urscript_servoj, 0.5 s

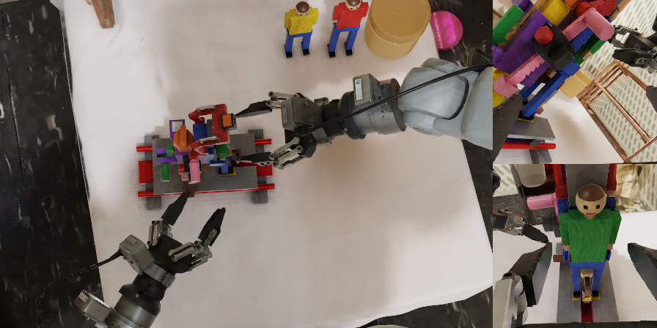R joints 4 34 -81 91 56 15 -26, 427 -42 201, 19 85 -49, 98 -21 1, 68. L joints 70 -54 18 -79 -77 -26 40, 359 31 150, 68 -73 4, -52 -44 73, 100. Camera 107 33 1359, 23 -6 -97, -25 -97 0
servoj([0.0770, 0.6007, -1.4160, 1.5814, 0.9773, 0.2679, -0.4587]) # right
rq_move(82) # right
servoj([1.2244, -0.9413, 0.3142, -1.3874, -1.3365, -0.4522, 0.7045]) # left
rq_move(1) # left

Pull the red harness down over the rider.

servoj([0.0948, 0.5553, -1.4167, 1.6006, 0.9744, 0.2751, -0.4922]) # right
